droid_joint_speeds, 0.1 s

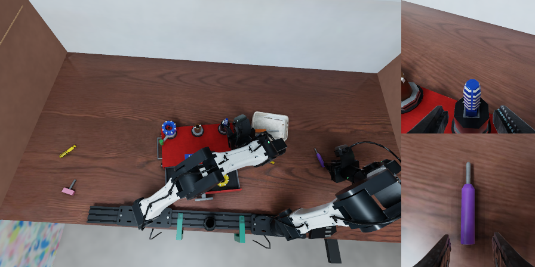R joints -58 105 56 -34 -35 -77, 253 -475 49, 54 19 -82, 34 -94 1, 33. L joints -63 132 105 -68 -68 -96, 347 -51 148, 80 48 -35, 52 -85 2, 32. Camera -15 52 931, 38 1 -92, 7 -100 1

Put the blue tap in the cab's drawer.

[0.04, 0.16, -0.07, 0.17, 0.02, 0.01, 0.67, 0.13, -0.05, -0.20, 0.48, 0.00, 0.36, 0.68]
